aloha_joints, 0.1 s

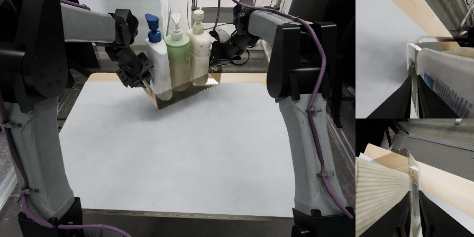R joints 6 149 135 -49 -29 -11, 586 -84 93, 34 52 -78, 47 -81 -34, 14. L joints -8 117 87 -39 10 -43, 462 139 98, 34 -22 -91, 48 -79 37, 10. Camera -77 -2 543, 66 5 -75, 4 -100 -3
[-0.135, 2.036, 1.527, -0.681, 0.179, -0.748, 0.11, 0.109, 2.601, 2.360, -0.862, -0.508, -0.183, 0.15]

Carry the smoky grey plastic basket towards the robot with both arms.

[-0.118, 1.850, 1.457, -0.703, 0.283, -0.640, 0.00, 0.116, 2.246, 1.905, -0.619, -0.549, -0.079, 0.00]
